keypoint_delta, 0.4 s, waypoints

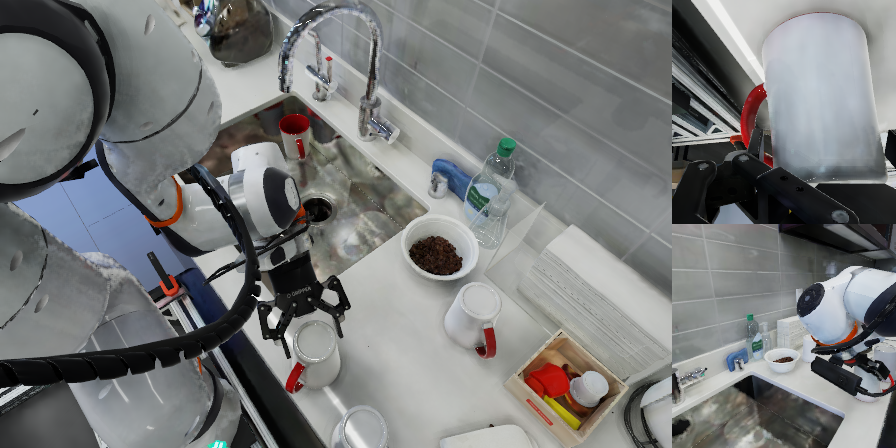R -35 723 259, 27 70 -66, 93 -2 37, 88. Camera 805, 0 82 58, 100 0 0

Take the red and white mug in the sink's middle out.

R486455531500502501498508507
